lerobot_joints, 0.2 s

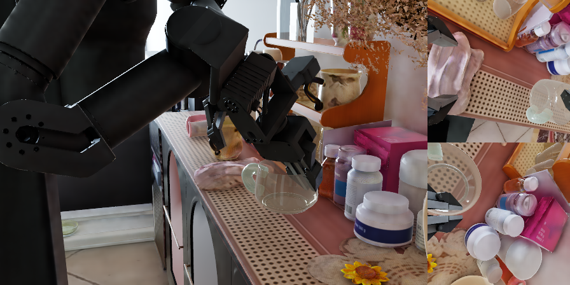R joints 32 -20 5 -154 37 74 50, 295 -242 100, 57 20 -80, 51 -84 16, 9. L joints 103 127 69 -139 87 40 33, 245 48 83, 20 -46 -87, -92 -40 0, 77. Camera 1 -900 363, 19 94 -27, 98 -20 -1
{"right_j1.pos": 32.1, "right_j2.pos": -19.9, "right_j3.pos": 5.0, "right_j4.pos": -154.3, "right_j5.pos": 37.0, "right_j6.pos": 74.5, "right_j7.pos": 49.6, "right_grip.pos": 8, "left_j1.pos": 102.7, "left_j2.pos": 127.3, "left_j3.pos": 68.5, "left_j4.pos": -138.9, "left_j5.pos": 87.1, "left_j6.pos": 40.2, "left_j7.pos": 33.4, "left_grip.pos": 73}

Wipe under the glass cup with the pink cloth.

{"right_j1.pos": 33.0, "right_j2.pos": -19.8, "right_j3.pos": 2.9, "right_j4.pos": -154.4, "right_j5.pos": 36.5, "right_j6.pos": 74.0, "right_j7.pos": 50.4, "right_grip.pos": 0, "left_j1.pos": 103.8, "left_j2.pos": 127.7, "left_j3.pos": 67.8, "left_j4.pos": -138.1, "left_j5.pos": 85.5, "left_j6.pos": 39.5, "left_j7.pos": 33.1, "left_grip.pos": 74}
